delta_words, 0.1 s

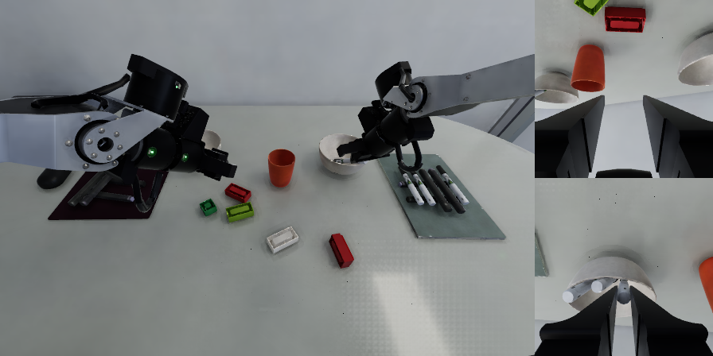R 223 360 418, -11 89 44, -97 0 -25, 13. L -101 291 331, 32 70 64, -90 0 45, 37. Camera 463, 0 71 70, 100 0 0

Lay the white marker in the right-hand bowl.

R right 0 tipaway 0 open 13 L left 1 tipaway 0 open 1
